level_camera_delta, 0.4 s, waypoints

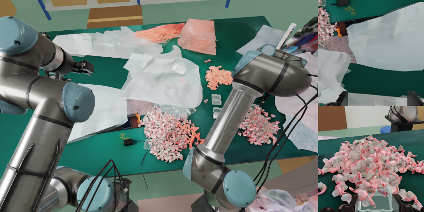R 537 907 602, -15 57 -81, -98 0 18, 54. L -303 498 476, -2 87 49, -100 -1 -2, 87. Camera 934, -1 83 55, 100 2 0

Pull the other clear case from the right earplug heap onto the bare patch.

R503430486497498500459
